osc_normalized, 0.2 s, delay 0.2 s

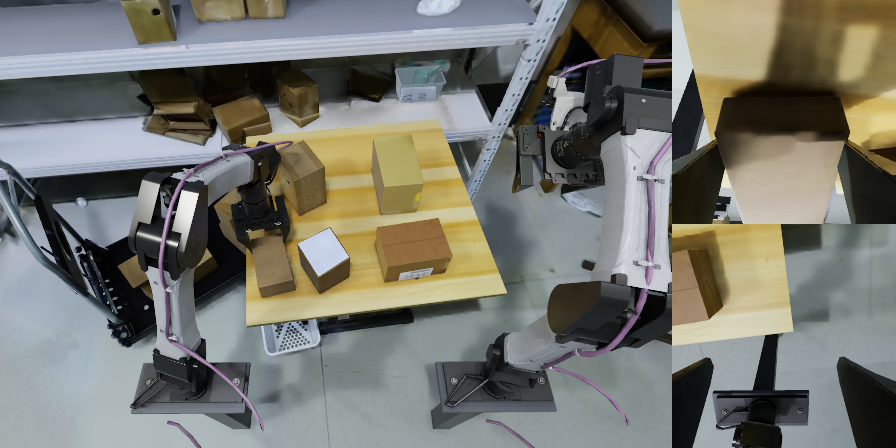R 279 -356 293, 46 1 -89, -1 -100 -1, 87. L 314 185 30, -6 -1 -100, 27 -96 0, 75. Camera -169 15 849, 55 0 -84, 0 -100 0

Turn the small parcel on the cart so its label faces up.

[0.000, 0.000, 0.000, 0.000, 0.000, 0.000, -1.00, 0.003, 0.000, 0.000, 0.000, 0.000, 0.000, -0.31]
